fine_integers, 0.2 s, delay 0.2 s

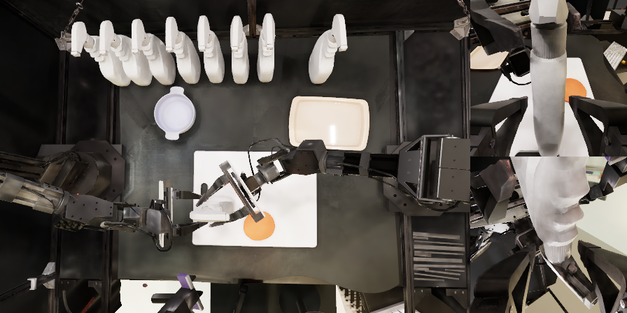R -83 88 218, -55 83 10, -83 -56 5, 47. L -85 109 142, 2 -92 -40, -100 -2 -1, 49. Camera 2 -16 856, 7 7 -100, 1 -100 -7
-8313,8841,21769,-15275,8624,17264,4698,-8530,10898,14153,15204,-14963,10044,4877

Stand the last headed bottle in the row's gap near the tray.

-7500,7514,21825,-15226,8558,17286,4812,-8595,12039,14380,15174,-15053,10007,4990
